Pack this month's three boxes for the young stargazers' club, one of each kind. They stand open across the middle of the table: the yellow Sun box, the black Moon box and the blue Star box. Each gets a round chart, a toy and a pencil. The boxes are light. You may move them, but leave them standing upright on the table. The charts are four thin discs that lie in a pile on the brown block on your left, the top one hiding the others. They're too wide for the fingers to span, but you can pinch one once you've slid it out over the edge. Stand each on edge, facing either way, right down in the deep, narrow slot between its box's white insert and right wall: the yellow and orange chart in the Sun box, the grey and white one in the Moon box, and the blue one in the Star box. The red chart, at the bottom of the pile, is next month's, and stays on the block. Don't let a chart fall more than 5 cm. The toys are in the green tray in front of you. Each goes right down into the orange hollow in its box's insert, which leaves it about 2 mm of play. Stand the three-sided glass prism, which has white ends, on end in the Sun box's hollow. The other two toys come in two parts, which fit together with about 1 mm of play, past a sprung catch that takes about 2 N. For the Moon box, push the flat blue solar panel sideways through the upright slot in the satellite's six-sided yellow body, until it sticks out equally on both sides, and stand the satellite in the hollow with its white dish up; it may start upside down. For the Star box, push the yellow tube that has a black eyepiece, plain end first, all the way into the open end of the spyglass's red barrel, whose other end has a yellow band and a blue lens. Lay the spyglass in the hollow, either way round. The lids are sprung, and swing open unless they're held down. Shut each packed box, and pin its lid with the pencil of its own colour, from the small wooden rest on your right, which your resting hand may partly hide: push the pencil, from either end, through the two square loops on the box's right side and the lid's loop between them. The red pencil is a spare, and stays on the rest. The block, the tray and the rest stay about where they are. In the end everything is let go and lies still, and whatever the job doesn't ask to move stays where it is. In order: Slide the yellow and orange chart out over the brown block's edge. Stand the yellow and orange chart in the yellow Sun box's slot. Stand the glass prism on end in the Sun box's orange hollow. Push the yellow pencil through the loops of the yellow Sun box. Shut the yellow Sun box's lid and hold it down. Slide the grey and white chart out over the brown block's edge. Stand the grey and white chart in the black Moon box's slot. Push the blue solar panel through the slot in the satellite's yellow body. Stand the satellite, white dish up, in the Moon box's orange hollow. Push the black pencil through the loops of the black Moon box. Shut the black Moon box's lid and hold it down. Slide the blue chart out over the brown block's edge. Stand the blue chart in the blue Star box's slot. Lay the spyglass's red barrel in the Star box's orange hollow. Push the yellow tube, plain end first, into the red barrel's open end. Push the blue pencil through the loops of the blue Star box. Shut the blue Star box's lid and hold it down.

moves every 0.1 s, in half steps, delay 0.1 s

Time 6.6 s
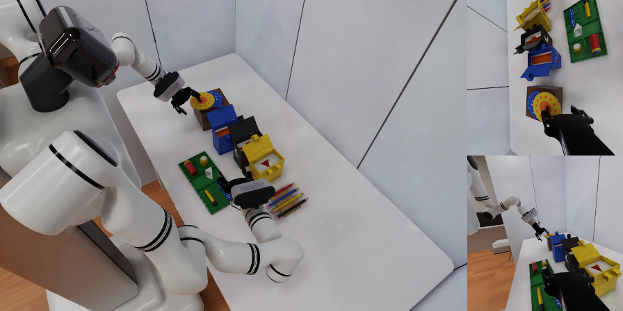C553 R501684372468532589595510530066e482633293 L465690450547585523423552462066e375631420

L492482500514500469500
L496494502516500465500
L494500500516500465500
L492498502516500465500
L494496502514500463500
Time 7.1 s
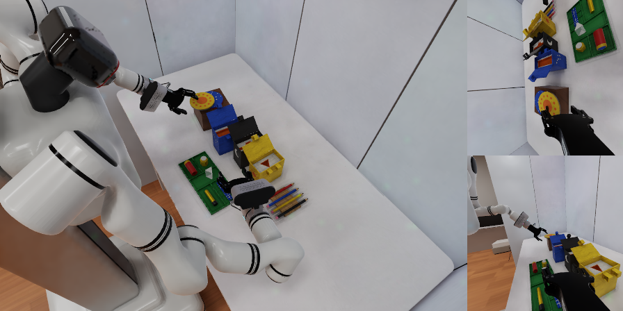C553 R501684372468532589595510530066e482633293 L464688449568566531440575472066e359628405

L494496504516500463500
L496496508518500465500
L502492506518502463500
L508488507518504463460
L512486505518504463460
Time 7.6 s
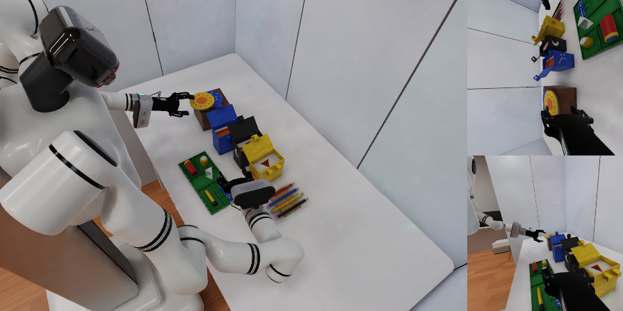C553 R501684372468532589595510530066e482633293 L463688450585537538467593485060e354625403

L516484505518504463470
L520486499516504461490e580546527
L522484499511502475484
L522482499503502488485
L512488501500500496480
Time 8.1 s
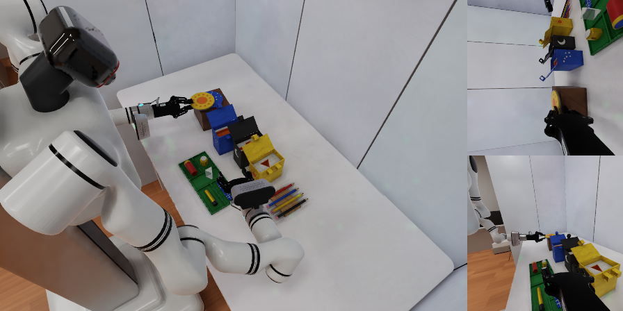C553 R501684372468532589595510530066e482633293 L466687450592510538490599496016e366631408

L502496502500500500488
L502496502502500498493
L500496502502500498493
L502496502500500500493
hold
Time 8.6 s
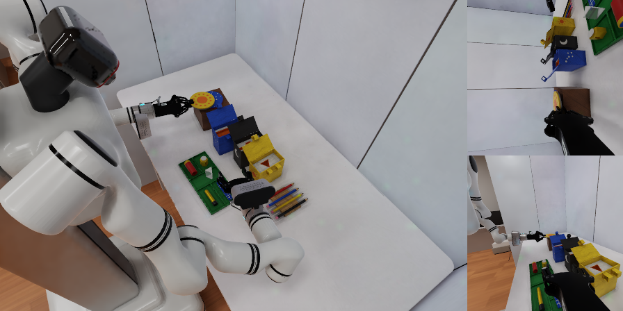C553 R501684372468532589595510530066e482633293 L467686450592509538492600496008e367632408

hold
hold
hold
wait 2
L500502500500500500517
L500502500500500500518
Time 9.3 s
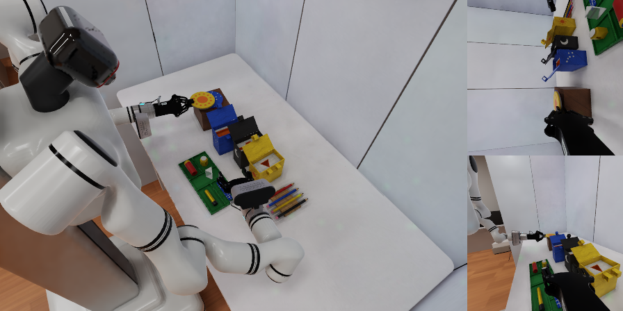C553 R501684372468532589595510530066e482633293 L467686451592509538491600497009e366632408

L500500500500500500514
L502496498
hold
hold
hold
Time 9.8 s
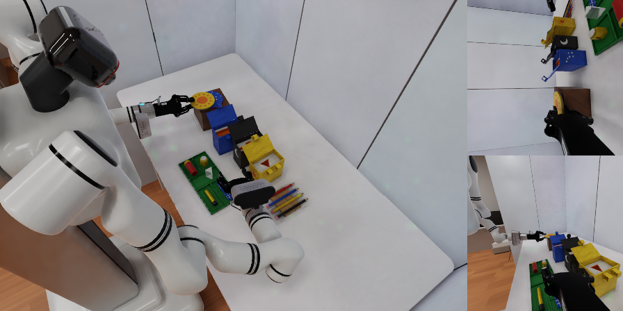C553 R501684372468532589595510530066e482633293 L467686451592509538491600497024e366631408

L481502491
L463504482
L469498486
L488484495
L506482502
L510494505
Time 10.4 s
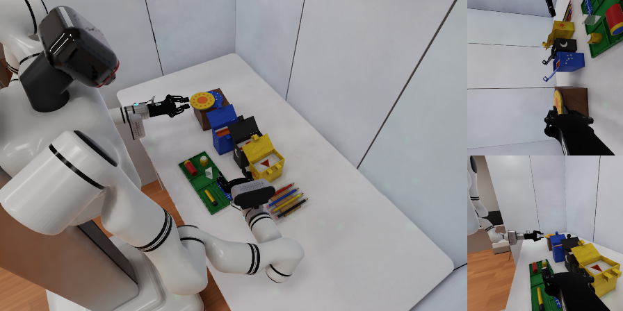C553 R501684372468532589595510530066e482633293 L462684449592509538492600497024e363630407

L517498509
L523496511
L527498510
L529498508
L514494503
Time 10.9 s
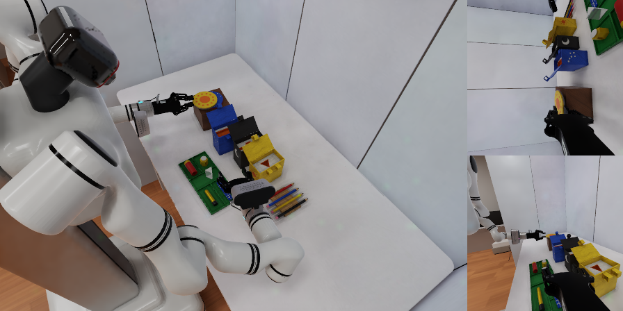C553 R501684372468532589595510530066e482633293 L467684451592509538491600497024e363630408

L500490498
L500484500495500510500
L504480502489500525500
L504486508488498531477
L500502508486498535477
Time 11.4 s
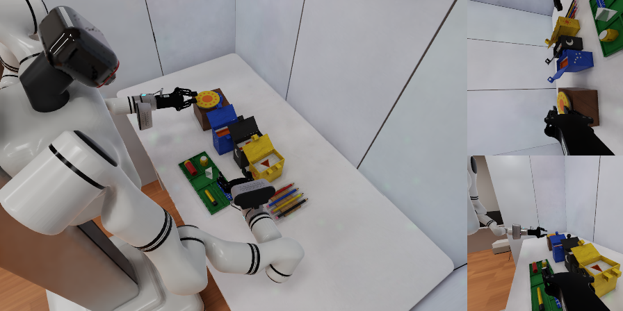C553 R501684372468532589595510530066e482633293 L470680451591520537482598492018e358627407

L506506504484500537487
L510502503484500535500
L516504503484498533500
L522504503484500533500
L534502506484500533500
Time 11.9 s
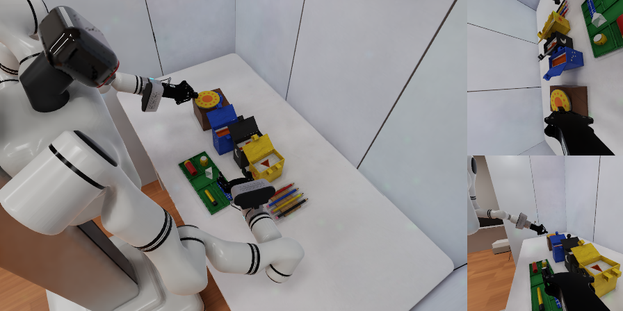C553 R501684372468532589595510530066e482633293 L471681454578552534452585480000e359627405

L541502510486500533500e598536560
L549500509486502533500
L553500511486502533500
L553500515488502533500
L551500517488504533500
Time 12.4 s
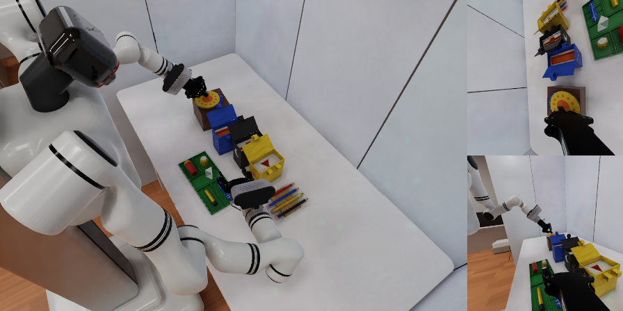C553 R501684372468532589595510530066e482633293 L480683457558578526430563468000e383632421

L549498517488504531500
L543494515489502525500
L535492510493500518500
L525498509495500514500
L520502507495500512500
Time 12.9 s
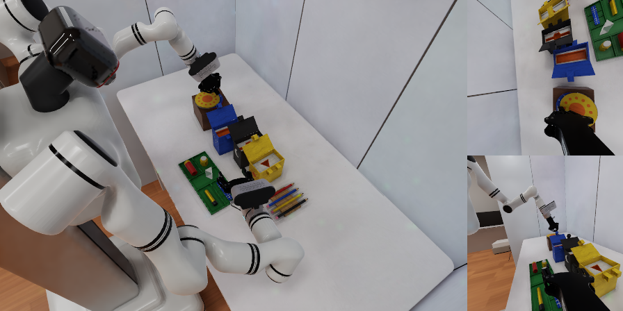C553 R501684372468532589595510530066e482633293 L489684461538591517417542463000e408623435

L516504507495500510500
L516502505496502508500
L510500503
L508500502
L502506502
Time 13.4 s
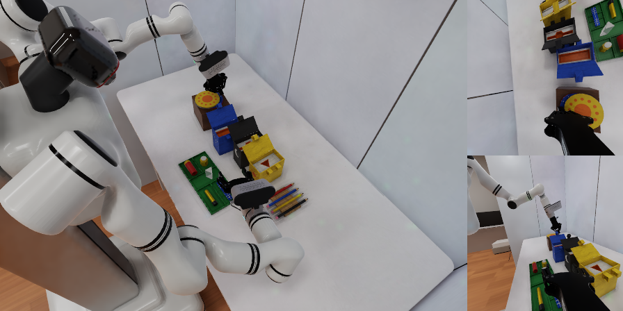C553 R501684372468532589595510530066e482633293 L492686462531594514414534462000e417618437

L502510500
L500512500
L500510498
L500504498
hold
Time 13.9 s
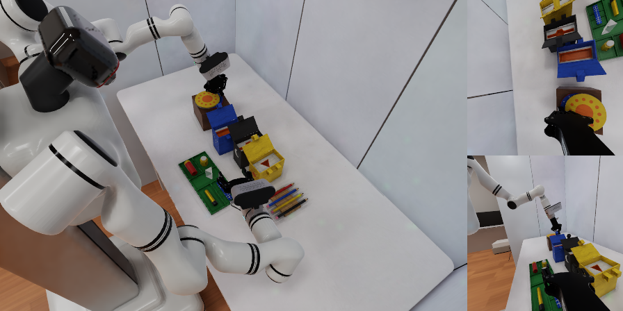C553 R501684372468532589595510530066e482633293 L492687462531594514414534462000e416619437

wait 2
L494502496
L488500495
L482502493
L484502493
L488502495
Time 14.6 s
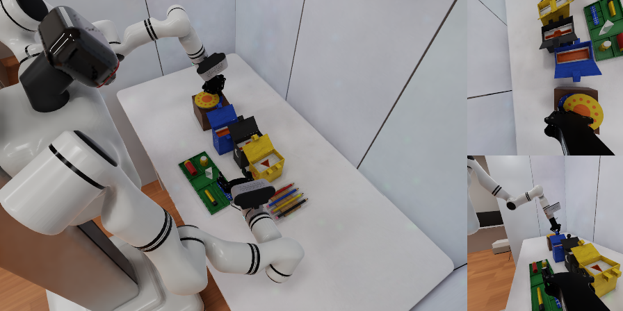C553 R501684372468532589595510530066e482633293 L490687461532594514414535462000e415620437

L490502495
L490502495
L488502495
L488500495
L488500495
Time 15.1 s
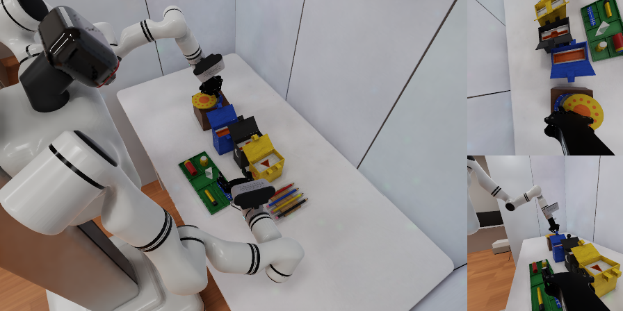C553 R501684372468532589595510530066e482633293 L488687460532594514414535462000e412621437

L488502495
L492502496
L496502498
hold
hold
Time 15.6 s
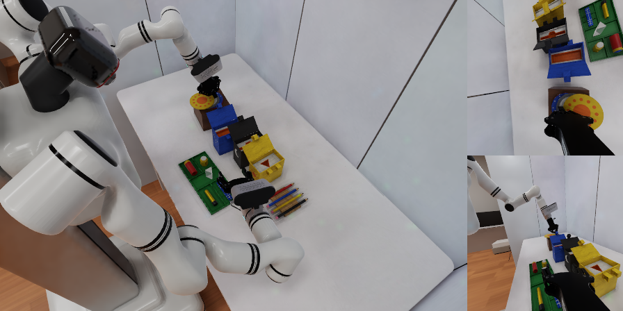C553 R501684372468532589595510530066e482633293 L486687459532594514414534462000e409623436

hold
L488488493505498492500
L475474488509498481500
L459488482510500473500
L451502483514498469500
L447510479514496469500
L449508479512496469500
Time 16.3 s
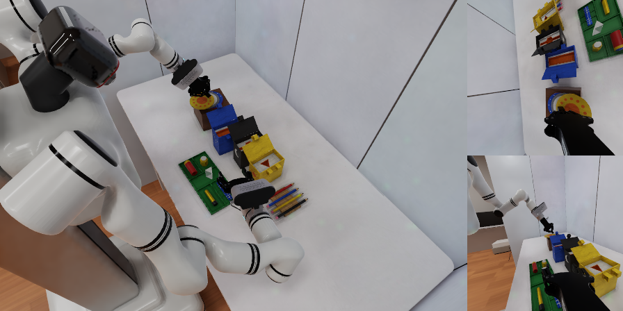C553 R501684372468532589595510530066e482633293 L480683456551583523424556467000e390630426

L449506481512496469500
L449504483514496469500
L447504483514494469500
L447504485512494469500e407456418
L453506489512494469500e425452449
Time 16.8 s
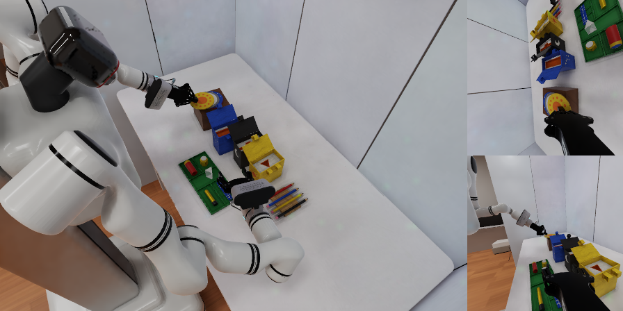C553 R501684372468532589595510530066e482633293 L469683450572562533444579475000e362631402

L460508494514496469500
L472508496516498469520
L482508501516498469520
L490506501516498469516
L494504500516498467500
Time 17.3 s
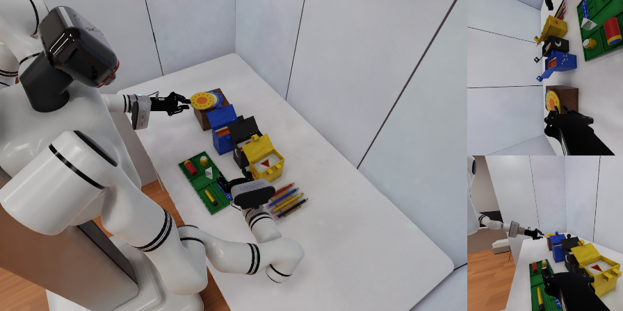C553 R501684372468532589595510530066e482633293 L462686448584535541469594485018e354625397

L506498502518500465500
L516496505518500465500e578548533
L524492505511500477500e556532529
L524488507504500492500
L516492507
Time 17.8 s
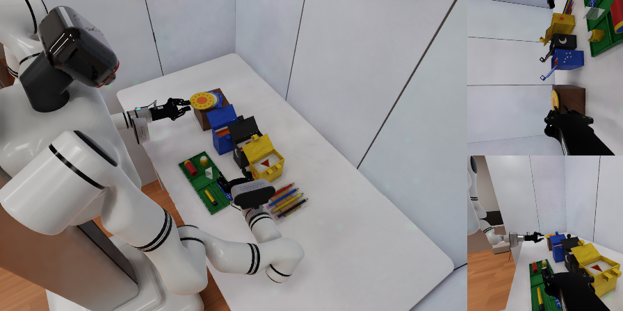C553 R501684372468532589595510530066e482633293 L464687449589510545491600495019e365632402

L508500505
L507498510502500500491
L509498509502500500491
L509498509502500500494
L504500508500500500488
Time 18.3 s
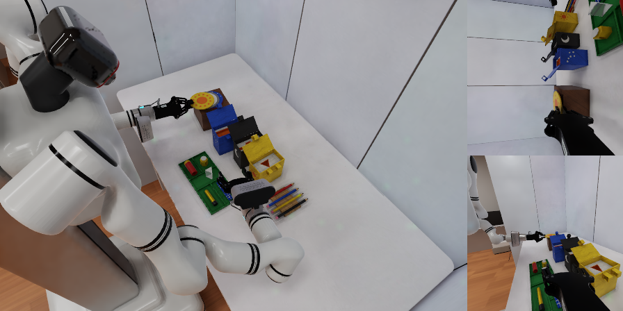C553 R501684372468532589595510530066e482633293 L466686450589509544492600496012e366632403

L500500506500498500489
L498500504
L498502504
L496502504
L496502504
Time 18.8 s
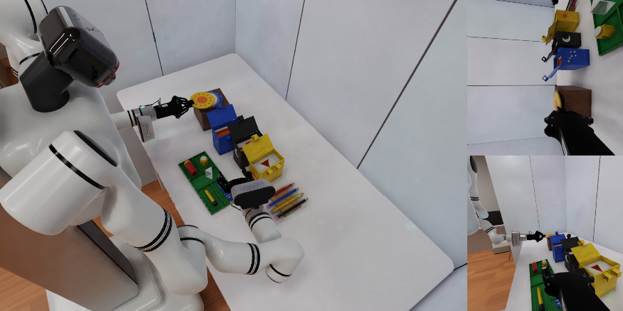C553 R501684372468532589595510530066e482633293 L467686450589509545492600496004e366633403

L498502504
hold
hold
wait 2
R498496500496500498460 L483488479496504500497
R496492500494498496460 L467472458494508500497
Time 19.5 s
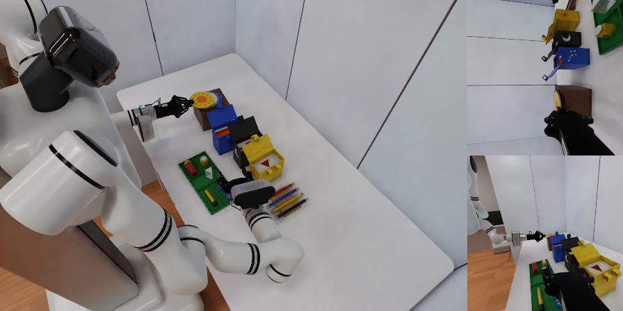C553 R502684372468533589595510530061e481633293 L466685450589509545492600495004e365632403

R492492500494498496464 L463468452494508500497
R492494500492498496483 L485462453490512501498
R492492500492498496494 L509456445484516499498
R492492500494498496500 L519450443484518499498
R494496500e491502483 L512470461490512501498
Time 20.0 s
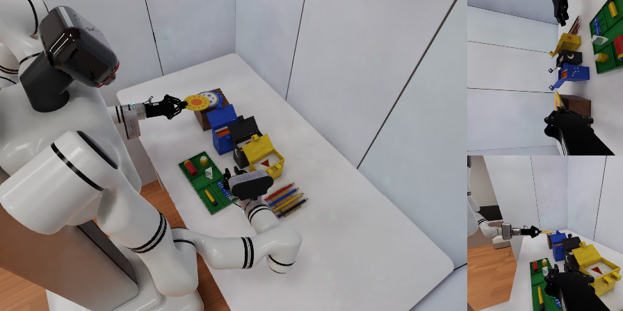C553 R501681372468540586595509531020e477635293 L464677438593513534491599486004e353624403

R494496500494500496500e493500478 L512468461490512501498
R502492498492500495500 L517462449484516501498
R498490498494500494500 L522450441482520499498
R498496498 L510472463490512501498
R494496498494498498500 L514476459488514505498
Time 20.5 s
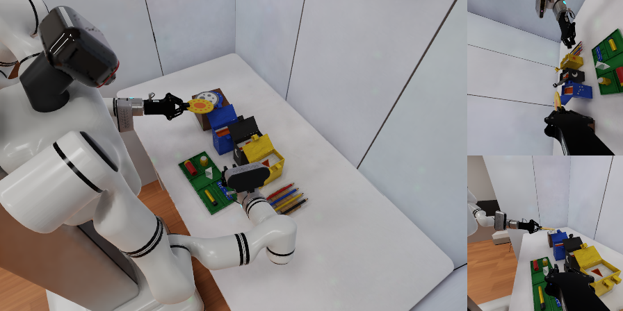C553 R500679372469545584595507531020e475635290 L468668426596518520487596476004e348617407

R494492500490498497500e501498482 L523474443481520511498
R494492500494498494500e501496478 L521470451484518507498
R500492498494500494500 L517486453485518513498
R498490498490500495500 L521490445481522519498
R494486500488498493500 L526486442479524521498
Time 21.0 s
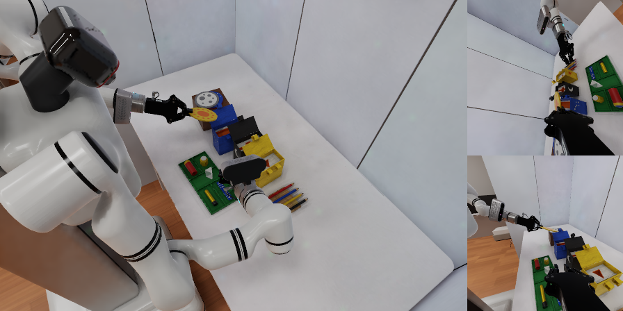C553 R498677373470551580595507531020e475635287 L472665415595530503473589464004e347613415

R492488498488496493500e509494481 L523496446479524523498
R494488498488496493500e515490479 L523500448482524525498
R498486496487498491500 L523502450484524525498
R498486498487498491500 L523500452484524525498
R494486500490496493500 L523500456484522527498
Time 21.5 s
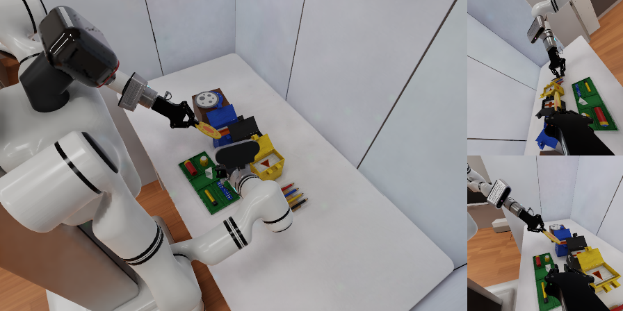C553 R496674373471561573594505533020e477634285 L477667402584550478446572456004e357611432

R494486500490496493500 L524498460484520527498
R494486500488498493500e524488493 L524500460484520529498
R494486502487498491500e528486492 L522502469486516531498
R498486500489496491500 L524500470486514531498e607476544
R498486500489496491500 L522500475486514533498
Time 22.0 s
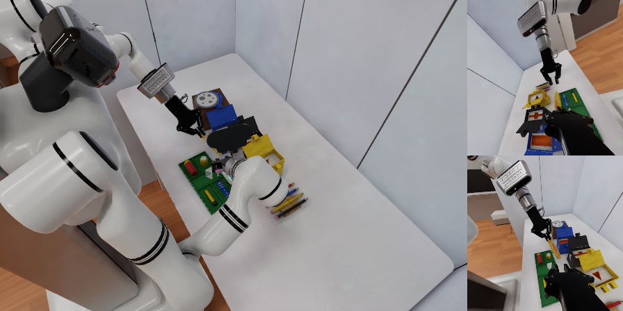C553 R494670373474570566594503534020e481632285 L481669393562566458422546457004e380606449

R496486500488496493500 L522500475486512533498
R498490502492498495500 L517494481491508519498
R498492500494498494500 L513494481493506516498
R498492498492498495500 L511502483491506521498
R496490500494498494500 L515498483491506519498
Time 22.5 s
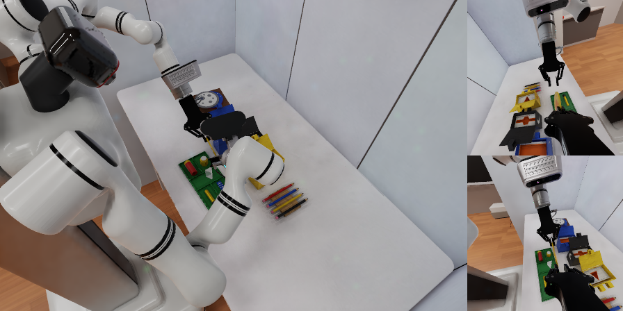C553 R493668373476576560594502535020e486630287 L484670390542574448411521459004e400602453

R500494500 L509496485495504510498
R498496500496498496500 L507498488497504510498
R498494500494498496500 L507500490495504512498
R498492502494498496500 L511500487495504514498
R498492500494498496500 L511500487495504514498
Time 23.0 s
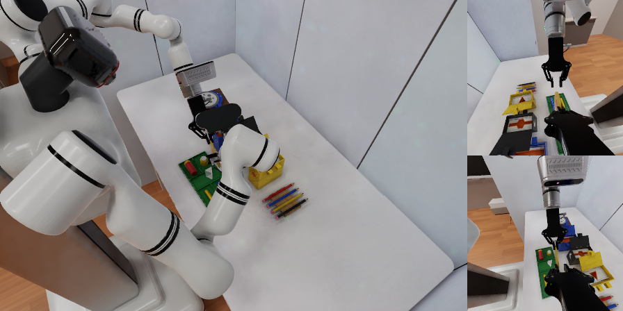C553 R493666373477580556593501536020e489628289 L486671388530576443408507461004e411601452

R498494500494498496500 L509498487495504512498
L505498490496502506498
L504498492
L502498496
hold
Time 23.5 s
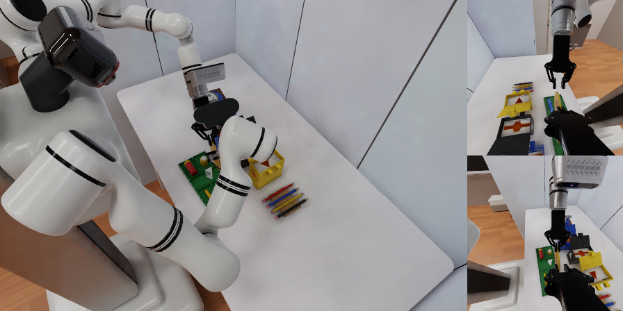C553 R492665374478582553593501537020e491627291 L487671386523577440407499463004e417601450

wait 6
R498508506500500500495
R495516512500500500495
R493518514
R495516512
R497514510
R495512508
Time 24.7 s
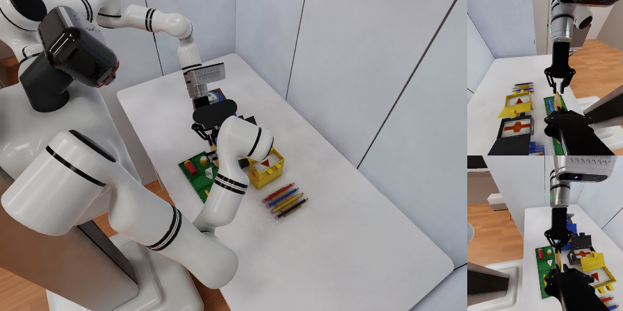C553 R492668376479582553593500537016e490628292 L487671386524577440407499463004e417601450

R495512508
R496512508e502498496
R496510508e506496494
R500504502500500500483
R500502500500500500483
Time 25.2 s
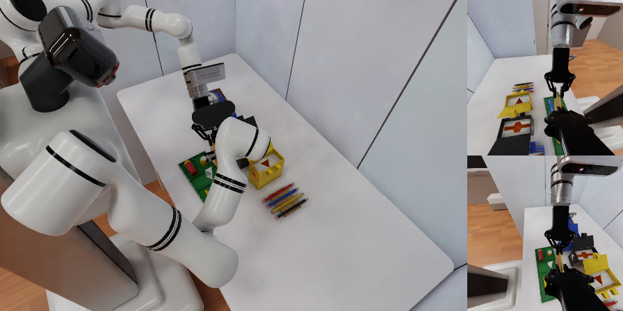C553 R491671378479582553593500537012e489628292 L487671386524577440407499463004e417601450

R500500500500500500492
hold
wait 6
L500500500500500500520
L500500500500500500520
L500500500500500500515
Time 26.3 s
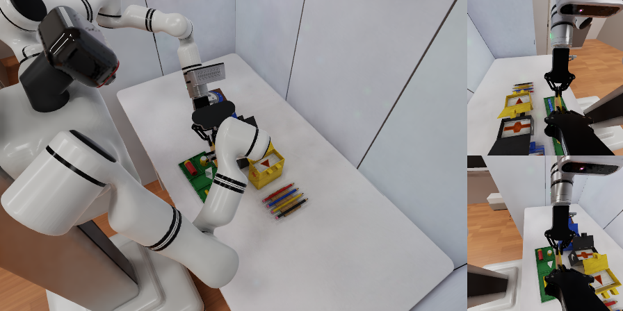C553 R491671378479582553593500537004e489628292 L487671386524577440407500463013e417601450

hold
hold
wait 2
L493478518
L486454537
L487450543
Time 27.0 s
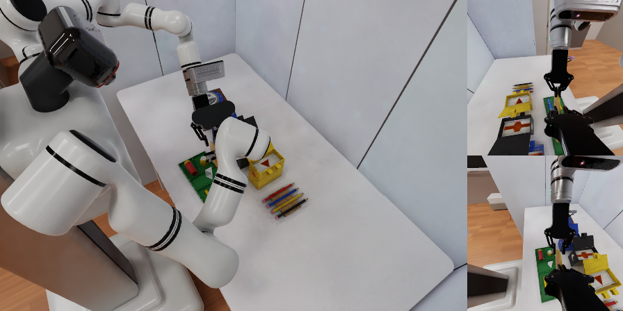C553 R491671378479582553593500537004e490628292 L487668388523576440407499463022e417599450

R530496494493508510497 L489476525
R558490490485516521497 L495494508
R552490493489514515497
R548488493489512515497
R557488488483516521497
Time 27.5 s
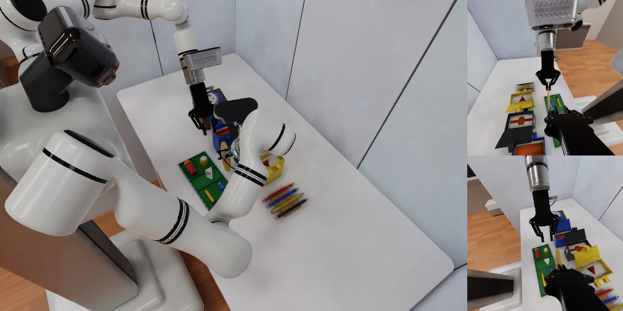C553 R499670376474583549595513528004e496623296 L485663392524577440407500463022e414596453

R552488495487514515497
R546488497487516513497
R554488495483524517497
R560486498481532511497
R550486503480534507497
